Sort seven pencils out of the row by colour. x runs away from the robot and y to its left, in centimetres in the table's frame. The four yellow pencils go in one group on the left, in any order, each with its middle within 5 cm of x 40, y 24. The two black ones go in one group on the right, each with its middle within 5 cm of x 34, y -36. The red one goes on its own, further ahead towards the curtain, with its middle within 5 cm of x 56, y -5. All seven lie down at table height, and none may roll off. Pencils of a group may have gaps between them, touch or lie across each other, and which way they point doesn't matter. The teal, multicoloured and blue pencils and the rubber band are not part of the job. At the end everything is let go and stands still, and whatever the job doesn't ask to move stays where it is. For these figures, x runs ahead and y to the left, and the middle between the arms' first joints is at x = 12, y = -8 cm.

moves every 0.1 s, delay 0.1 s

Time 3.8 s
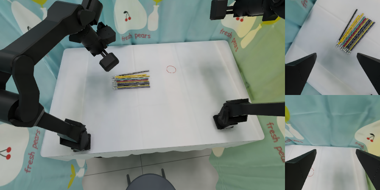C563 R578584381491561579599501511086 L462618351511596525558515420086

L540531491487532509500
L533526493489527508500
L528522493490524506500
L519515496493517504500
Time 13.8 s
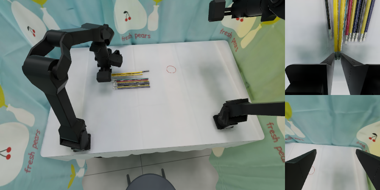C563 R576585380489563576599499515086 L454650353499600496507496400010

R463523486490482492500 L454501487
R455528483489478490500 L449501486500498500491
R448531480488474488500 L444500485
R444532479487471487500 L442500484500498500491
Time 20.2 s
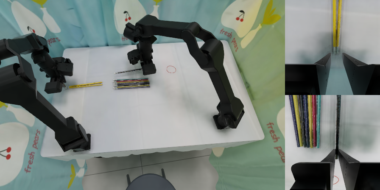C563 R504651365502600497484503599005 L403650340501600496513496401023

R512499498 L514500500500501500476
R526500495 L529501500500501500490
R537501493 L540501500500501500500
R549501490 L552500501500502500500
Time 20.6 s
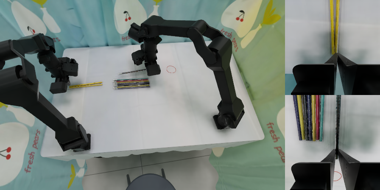C563 R511651363502600497484503599005 L411650340501600496512496401000

R555499488500501500496 L558500501500503500500
R563500487 L563501501
R567500486 L565501501500502500500
R571500485 L564501501500502500500
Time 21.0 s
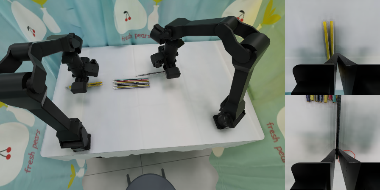C563 R534650358501600497485503599005 L434650340499600496509496400000

R572500484500501500496 L563501501501503500500
R571500484 L555501501
R570500485 L547501501500501500500
R565501486 L533500501
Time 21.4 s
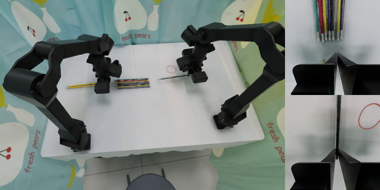C563 R563649351500600497486503599005 L457651340498600497505497400000

R561502486 L522500501500501500500
R550506488500501500496 L510500501
R544510490 L503500501
R530514494
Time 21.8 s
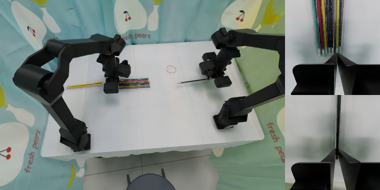C563 R585650346499600497487503599005 L465651340498600497504497400000

R520515496
R508512498
R503509499
R500504501
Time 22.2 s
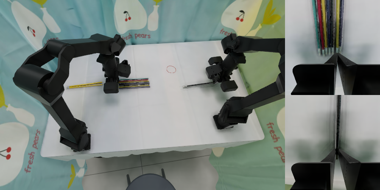C563 R592655344499600497487503599005 L465651340498600497505497400000

hold
hold
hold
R499500500500500500514 L502503500
R500500500500500500512 L505505500
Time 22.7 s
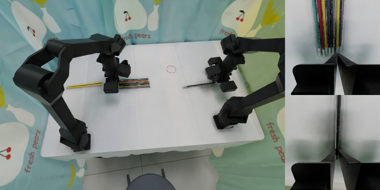C563 R592656344499600497487503599005 L465651340498600497505497400000

R500500500500500500511 L509509499
L511512499500499500500
R500495500 L507511499
R500491500 L504508499
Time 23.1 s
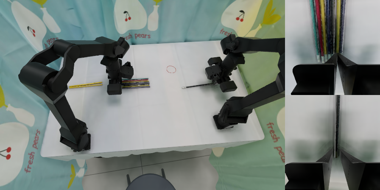C563 R592656345499600497487503599015 L468655340498600497505497400000

R500486500 L498504499
R500483500 L494502499
R500488500 L493501499
R500494500 L492501499
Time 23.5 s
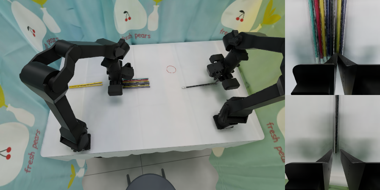C563 R592651344499600497487503599015 L468656340498600498506498400000

L491501499
L491502498
L491501499
L491501499
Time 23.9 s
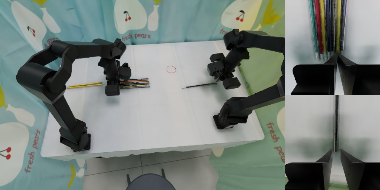C563 R592650344499600497487503599015 L465656340499600497506498400000

L494499499
L498498499
L496496498
L493495498
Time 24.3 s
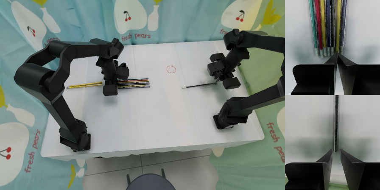C563 R592650344499600497487503599015 L463656340498600497506497400000

L491497498500500500518
L491500497500500500518
L495500499500500500515
hold
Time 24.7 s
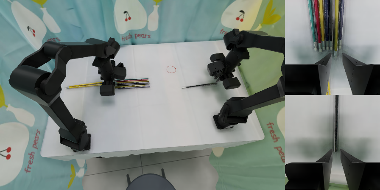C563 R592650344499600497487503599015 L459654339498600497506497400020

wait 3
L499502501
L498505500
L498507500
L499508499
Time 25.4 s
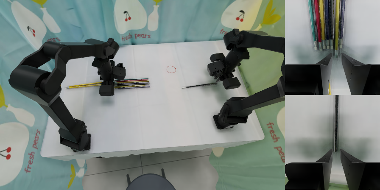C563 R592650344499600497487503599015 L459655339498600497506497400018

L499505499500500500495
L500502499500500500495
L500501499500500500495
L500500499500501500495
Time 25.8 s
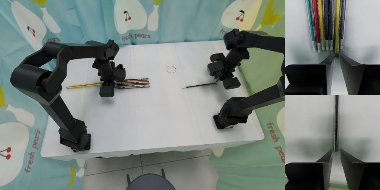C563 R592650344499600497487503599015 L459657339498600497506497400011

L500500500500500500495
L500500500499500500495
L500500500500500500495
hold
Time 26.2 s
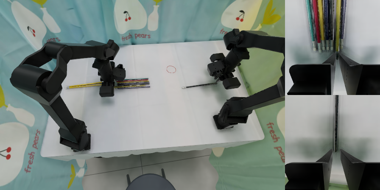C563 R592650344499600497487503599015 L459657339498600497506497400004

hold
hold
L500496500500500500508
L500492500
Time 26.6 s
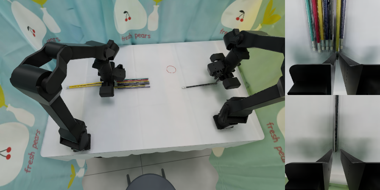C563 R592650344499600497487503599015 L459657339498600497506497400004

L500487500
L500484501
L500487500
L500491500
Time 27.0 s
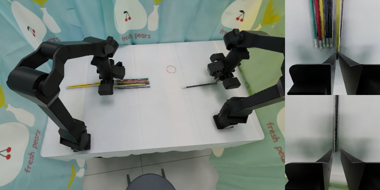C563 R592650344499600497487503599015 L459652339498600497506497400004

L500496500
L501498500
hold
hold
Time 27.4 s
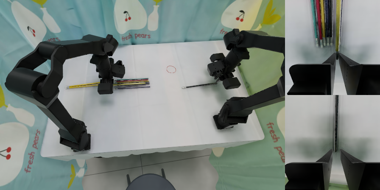C563 R592650344499600497487503599015 L459651339498600497506497400004

R493499500500500500485 L494499500500500500490
R486500499500500500485 L488499500
R470500499 L474500498500499500496
R458500499500501500500 L463501496500498500496
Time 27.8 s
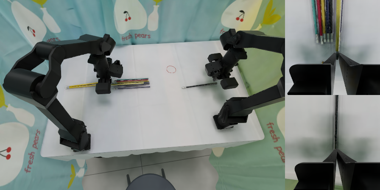C563 R588649344500600497486503599000 L455650339498600497506497400004

R445500499500502500500 L452500495
R437500500 L447500494500498500496
R429500499500502500500 L443500493
R426500499500503500500 L441500493500498500496
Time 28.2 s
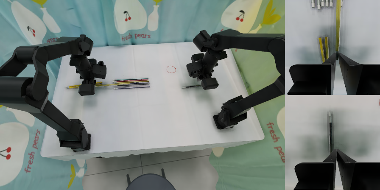C563 R566650344501600497488503599000 L436650337499600496509496400004

R424500499 L442501494500498500496
R424500498500503500500 L444502494500497500496
R427500499 L451505496
R431501499 L456508496
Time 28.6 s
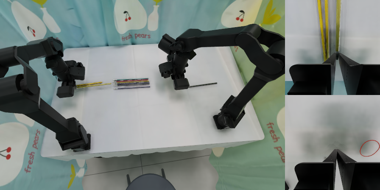C563 R536650345501600498491502600000 L414651335501600497512497401004

R442501499500502500500 L470512497500499499496
R449500499 L480513499
R465500499 L492510500
R476500500 L498507499
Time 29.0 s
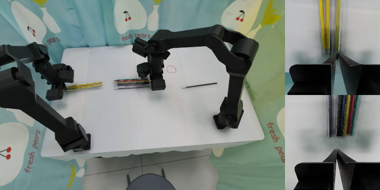C563 R514651344502600499494502600000 L403655334501600497514496401004

R489501500 L501504500
R497501500 L500502500
hold
hold
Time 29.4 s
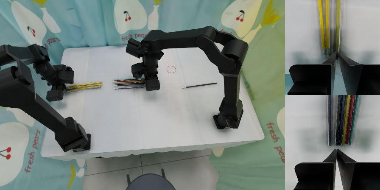C563 R509651344502600498493502600000 L402656334502600497513496401004

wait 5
R497502500 L501500500500500500514
R494505500500501500500 L501500500500500500512
R492508500 L499500500500500500511
R490512499
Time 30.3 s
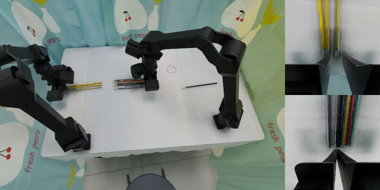C563 R508652345502600498494502600000 L403656334502600497513496401017

R492510499 L500495501
R497508500 L500490501
R502504500 L500486500
R507502500 L500483500
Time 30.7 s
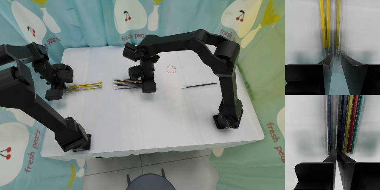C563 R506655344502600498494502600000 L402655334502600497513497401015

R509501500 L500488501
R510501500 L500494501
R510502500 L500498500
R510502500
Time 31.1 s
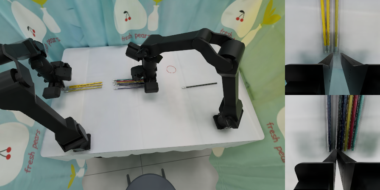C563 R509655344501600498495502600000 L403650334502600496513496401015

R510502500
R510502499
R506500499
R503498500
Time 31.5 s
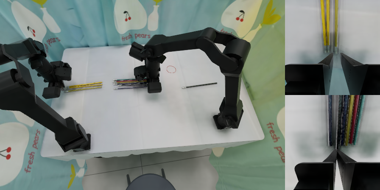C563 R512655344501600498495502600000 L403650334502600496513496401015

R500497501
R497495502
R496497503501501500518
R497499503500501500518
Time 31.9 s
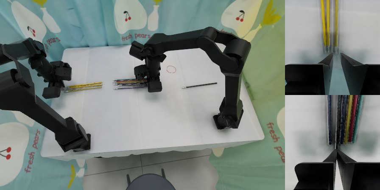C563 R512654344502600498495502600002 L403650334502600496513496401015

R498500502500500500515
hold
hold
hold
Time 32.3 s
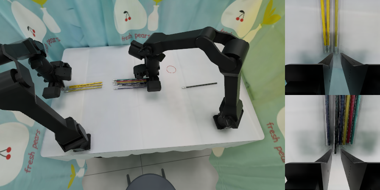C563 R511654345502600498496502600018 L403650334502600496513496401015

hold
R501503498500501500500
R503506498
R503507499
R501506500
R501504500500501500495
